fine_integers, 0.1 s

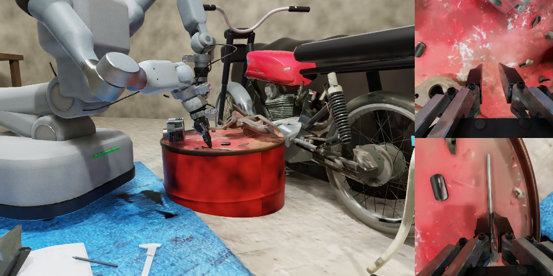R 407 153 17, 33 19 -93, -1 -98 -20, 7. L 316 329 139, 0 0 -100, -79 61 0, 21. Camera 723 -948 267, -28 94 -19, 96 29 0
40655,15273,1658,-29031,575,-4919,707,31594,32853,13918,-13818,28202,-21,2121

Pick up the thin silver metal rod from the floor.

41127,15423,1580,-29007,537,-5070,0,31597,32850,13918,-13802,28211,-52,2076
